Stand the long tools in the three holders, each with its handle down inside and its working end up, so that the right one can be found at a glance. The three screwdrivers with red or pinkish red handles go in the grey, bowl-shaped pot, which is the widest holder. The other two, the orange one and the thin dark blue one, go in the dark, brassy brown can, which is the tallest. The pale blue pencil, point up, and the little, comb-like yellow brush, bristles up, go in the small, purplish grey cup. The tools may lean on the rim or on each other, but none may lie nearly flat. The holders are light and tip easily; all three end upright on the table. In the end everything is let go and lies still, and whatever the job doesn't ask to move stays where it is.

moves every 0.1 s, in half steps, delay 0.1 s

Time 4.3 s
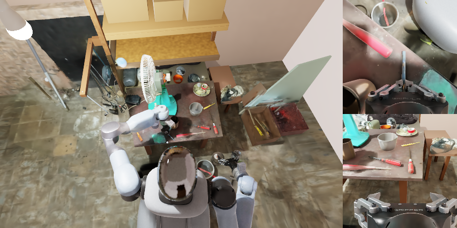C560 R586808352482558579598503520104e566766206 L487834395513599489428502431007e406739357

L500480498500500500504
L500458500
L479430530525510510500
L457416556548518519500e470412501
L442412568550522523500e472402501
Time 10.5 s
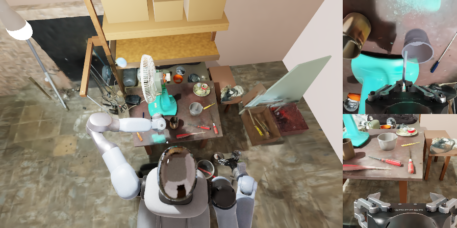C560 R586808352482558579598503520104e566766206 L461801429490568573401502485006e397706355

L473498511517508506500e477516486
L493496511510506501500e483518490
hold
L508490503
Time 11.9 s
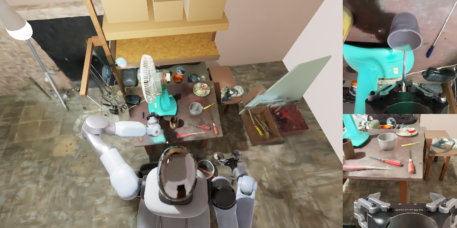C560 R586808352482558579598503520104e566766206 L458801431492561579401502488006e394708352

L503560472497496494500
L501574464
L501570464e498560502
L497556470e491560495
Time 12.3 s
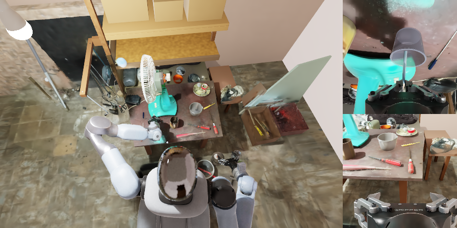C560 R586808352482558579598503520104e566766206 L459814425492562578401505487006e395715353

L498538480
L497526488
L497514494
L497512494e489528491
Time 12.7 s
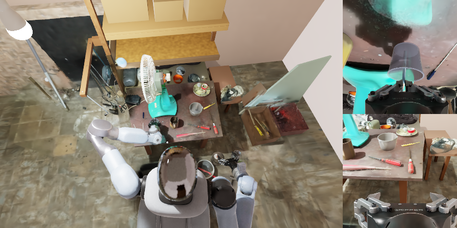C560 R586808352482558579598503520104e566766206 L459817423492562578401505486006e393721352

L497510494498500500514e487530487
L495510494498498500514
L498504498500500500511
L498504498
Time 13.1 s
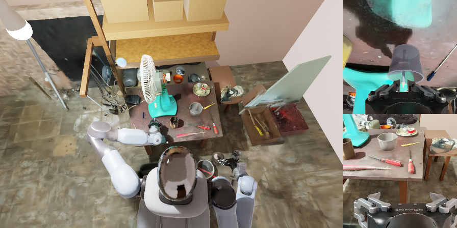C560 R586808352482558579598503520104e566766206 L459818423492562578401505486018e392724351

L498506496
L498504496
hold
hold
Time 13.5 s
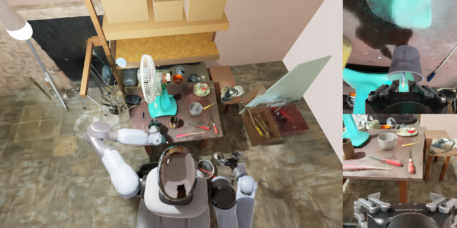C560 R586808352482558579598503520104e566766206 L459818422492562578401505486019e391723351

hold
L501490486
L501480474
L485470471480494496500
L465468473461490490500
L432466486456486484500e429470429
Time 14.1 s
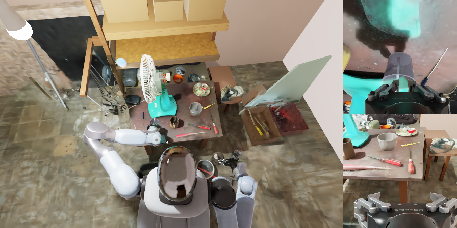C560 R586808352482558579598503520104e566766206 L455816415491575566402505481019e386720346

L404488481448482483500e430482422
L385508477444478483500
L383514479446478483500
L400520482450478487500
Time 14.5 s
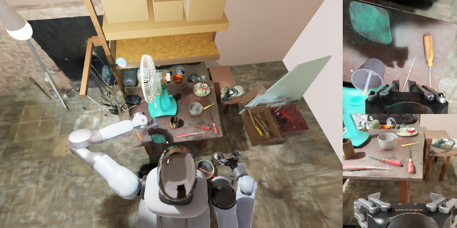C560 R586808352482558579598503520104e566766206 L432820405497598522406505465019e376716335

L420520488455480488500
L454518498471486491500
L471516507483490496500
L490510501492496499500
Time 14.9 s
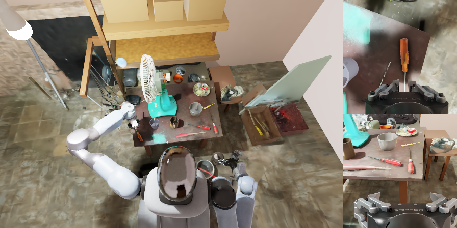C560 R586808352482558579598503520104e566766206 L423823404502600502410502457019e376716334

L494504505
hold
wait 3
L504514500
L504528498
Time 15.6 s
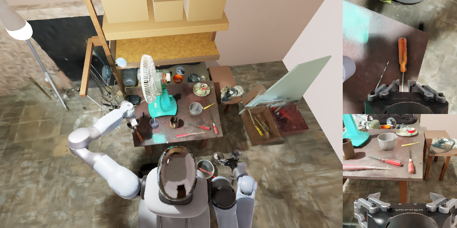C560 R586808352482558579598503520104e566766206 L423824404501600502410502456019e377717335

L502538496
L500542496
L500532498
L500522498
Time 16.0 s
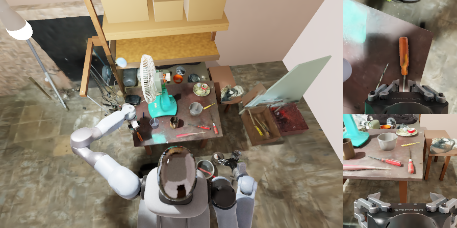C560 R586808352482558579598503520104e566766206 L423832404501600502410502456019e378719337

L500512502
L500508500
L500504500500500500481
L500504500500500500481
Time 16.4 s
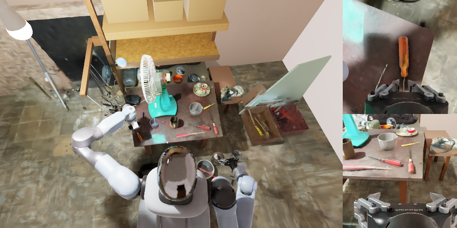C560 R586808352482558579598503520104e566766206 L423834404501600502410502456011e378720337

L500504500500500500490
hold
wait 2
L502482498
L502460498
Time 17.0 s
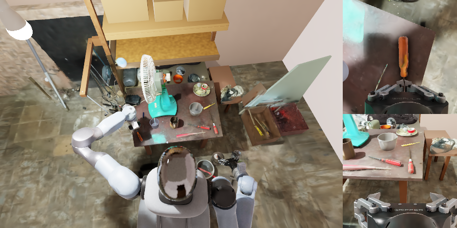C560 R586808352482558579598503520104e566766206 L423833403501600501410501456003e377719336

L542430514524506502498
L579410528549510503498
L621410524550516501498
L627418530546518500498e507506509
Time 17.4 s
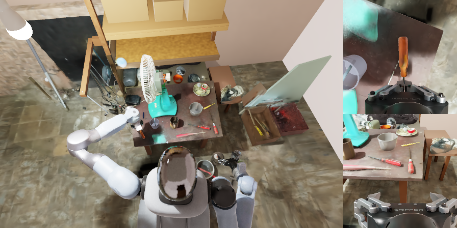C560 R586808352482558579598503520104e566766206 L434819408497596527408508461003e376717335

L630426538542518498498e521514530
L626432538538516498498
L625434544536518499498
L623434548536518499498
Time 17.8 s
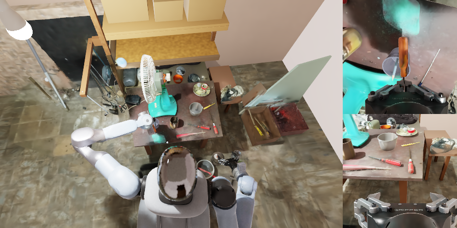C560 R586808352482558579598503520104e566766206 L459805417502584554405518476003e382718341

L620434555540518496498
L620436555540520496498e546524544
L607448548540522494498e537532533
L599456547541522490498
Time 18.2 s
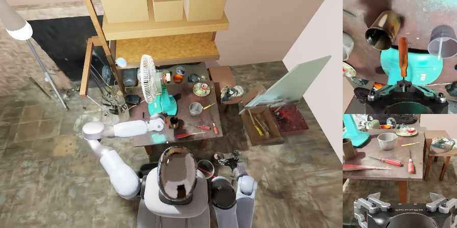C560 R586808352482558579598503520104e566766206 L486791431516560578403526500003e392721351

L563480532528514495498
L538502516512506499498
L515500511
L505498506
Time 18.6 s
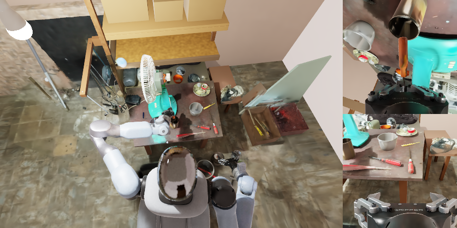C560 R586808352482558579598503520104e566766206 L493790434521552583404527507003e396724354

L498496502
L500496502
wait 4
L503512494
L505528487502498498498
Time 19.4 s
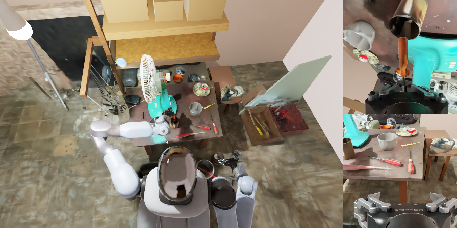C560 R586808352482558579598503520104e566766206 L493790435521551583404528507003e396725354

L508556475
L509570469
L507562473
L506550479e506542495
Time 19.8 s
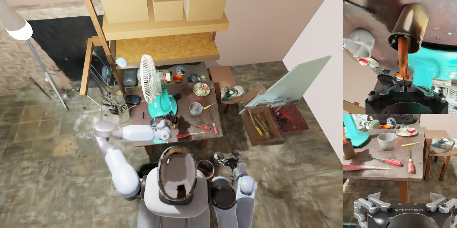C560 R586808352482558579598503520104e566766206 L495801430521551584404528507003e398731355

L505532487e499538492
L503524490
L504510496
L502506496
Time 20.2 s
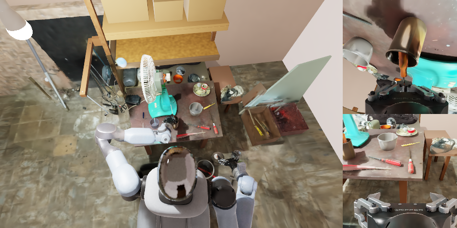C560 R586808352482558579598503520104e566766206 L496805428521551583404528507003e399735354

L500504498500500500520
L500504498498500500520e495516492
L500504498498500500515e495516492
L498504498500500500505
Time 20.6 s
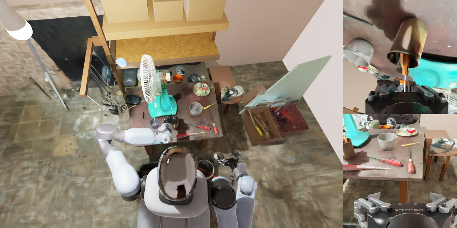C560 R586808352482558579598503520104e566766206 L496805428521552583404528507021e399737354

L498504500
hold
hold
L495492486
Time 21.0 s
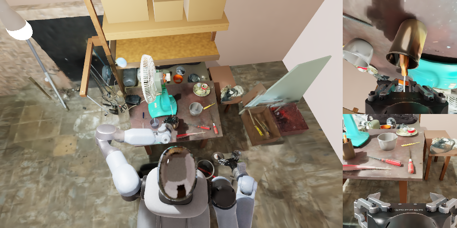C560 R586808352482558579598503520104e566766206 L495805428521551583404528507022e397736352

L491484473
L456488478484502504500
L419496490469504509500
L385496515471502509500e422464437
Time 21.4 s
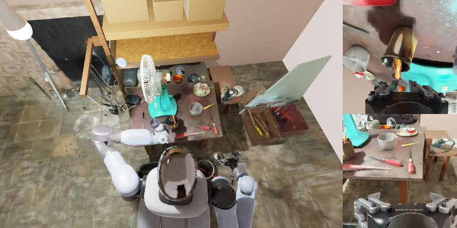C560 R586808352482558579598503520104e566766206 L486806423520563575403525505022e390733347

L379506520473502507500e429476433
L367522517473498509494
L369522515477498508494
L369528513477498508500
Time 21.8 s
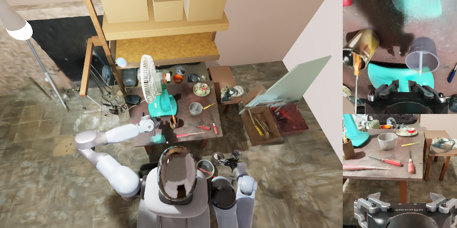C560 R586808352482558579598503520104e566766206 L461810425517578560402520502018e378727336

L368536509475498508500
L382546507473498509500e486504477
L394552508471498511500e500512496
L438546508480498506500
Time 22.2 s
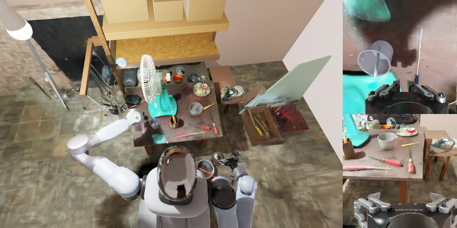C560 R586808352482558579598503520104e566766206 L437819425511590542401513499017e374725330

L473536511492498503500
L494522503
L498510498
hold
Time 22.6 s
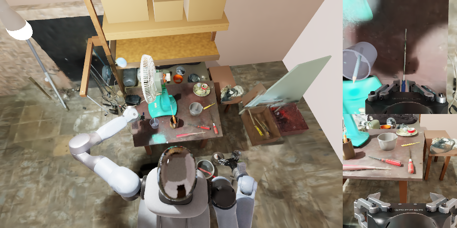C560 R586808352482558579598503520104e566766206 L433823427510591539401512497017e375727332

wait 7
L500516498
L502530498
L502540500
L503542506
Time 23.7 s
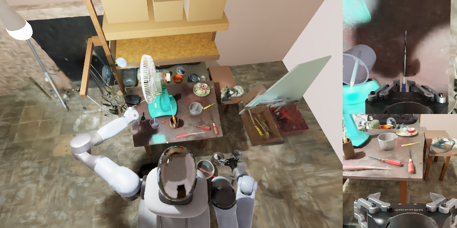C560 R586808352482558579598503520104e566766206 L434829427510592539401512498017e376729333

L501532506
L498522504
L498512504
L498508502
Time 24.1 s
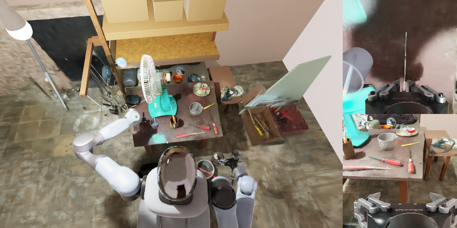C560 R586808352482558579598503520104e566766206 L435833428510592539401512498017e377730334

L498506500498500500484
L500508500498500500484
L500508500500500500492
L500504500
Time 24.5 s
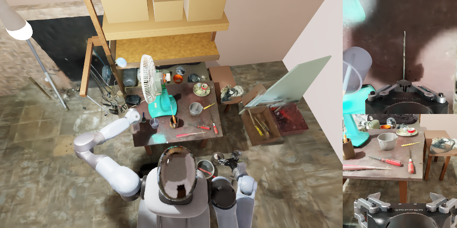C560 R586808352482558579598503520104e566766206 L435834428510592539401512498003e377730334

L500504496
L500504496
L500504496
L500504496
L500504496
L500504496
L500504496
L500504496
L500504496
L498504496
L498504496
L500482496498498498499
L500458496
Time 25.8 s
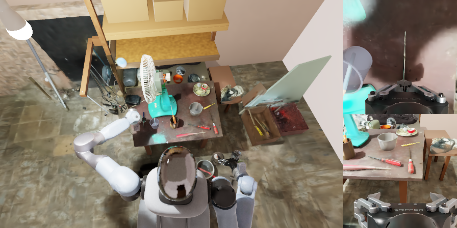C560 R586808352482558579598503520104e566766206 L435834427510592538401512497003e376730333

L527418483494482480499
L556386476490464463499
L584384474488458459499
L604396470486456457499
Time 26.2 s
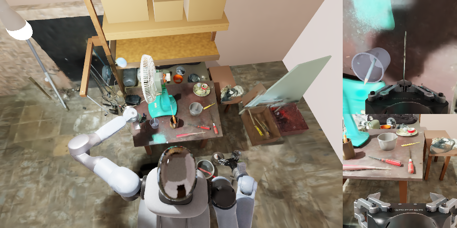C560 R586808352482558579598503520104e566766206 L444819418521593531409531472003e374727330

L619408468484460459499e502512502
L622416470482462464499e511522513
L636428471478462462499
L636434473476464464499
